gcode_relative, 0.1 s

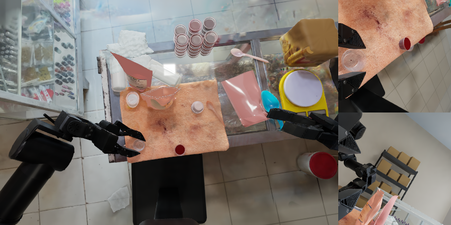R 278 -292 241, 18 97 15, 54 3 -84, 64. L 214 96 40, -29 -64 -71, -91 42 0, 42. Camera 243 -9 717, 13 -1 -99, -3 -100 1

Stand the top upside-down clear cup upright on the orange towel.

T1 G91 G1 X0.0 Y0.0 Z0.0 A0.0 B0.0 C0.0 S64.8
T2 G91 G1 X-0.1 Y-0.4 Z0.6 A-0.2 B0.2 C0.0 S57.1
